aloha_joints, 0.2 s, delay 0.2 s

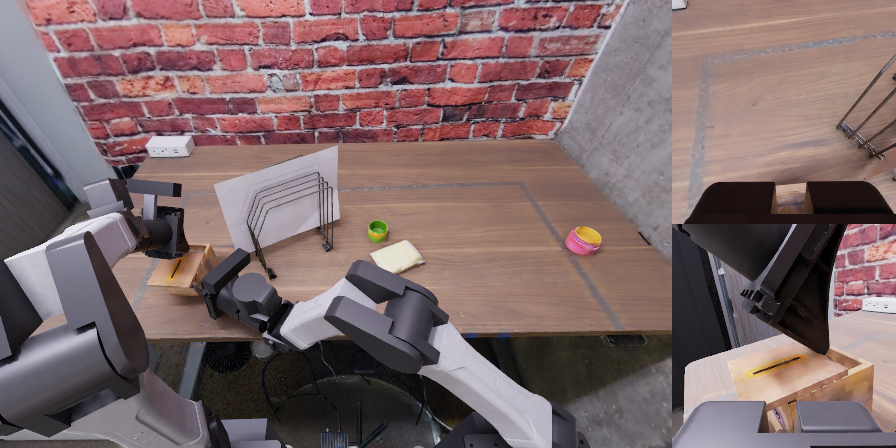R joints 63 148 91 57 4 8, 307 350 44, 51 86 1, 86 -50 -14, 0. L joints 27 93 61 -17 27 28, 378 383 98, 73 -12 -67, -17 -98 -1, 1. Camera -73 53 630, 70 -1 -72, -2 -100 -1
[0.479, 1.616, 1.065, -0.304, 0.464, 0.486, 0.01, 1.104, 2.576, 1.595, 0.996, 0.067, 0.134, 0.00]

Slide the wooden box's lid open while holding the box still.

[0.569, 1.502, 0.964, -0.412, 0.509, 0.587, 0.02, 1.103, 2.577, 1.597, 0.996, 0.080, 0.135, 0.00]
